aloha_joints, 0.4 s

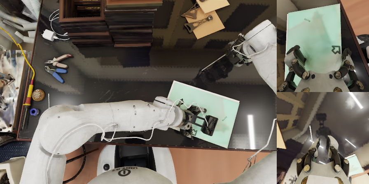R joints -132 51 103 -64 81 48 37, 508 -524 39, 13 -23 -96, -87 -49 0, 22. L joints 158 107 -152 -80 4 -17 -7, 238 -305 14, -20 -71 -67, -90 41 -17, 120. Camera 252 -47 775, 19 -2 -98, -9 -100 0
[2.764, 1.869, -2.649, -1.390, 0.062, -0.295, -0.124, 1.00, -2.311, 0.886, 1.795, -1.121, 1.415, 0.838, 0.653, 0.18]

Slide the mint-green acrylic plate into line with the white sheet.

[2.767, 1.875, -2.645, -1.364, 0.063, -0.310, -0.125, 1.00, -2.311, 0.886, 1.795, -1.121, 1.415, 0.838, 0.653, 0.18]
